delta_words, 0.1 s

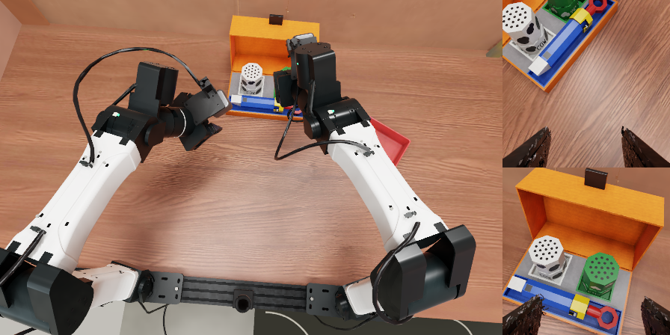R 100 581 412, -11 60 80, 98 -6 19, 64. L -82 616 313, 52 76 40, 50 11 -86, 45. Camera 814, 1 95 32, 100 -1 0

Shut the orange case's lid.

R left 22 up 8 away 67 tipaway 8 cw 9 tipleft 2 open 1 L left 40 up 12 near 50 tipnear 5 ccw 20 tipright 3 open 1
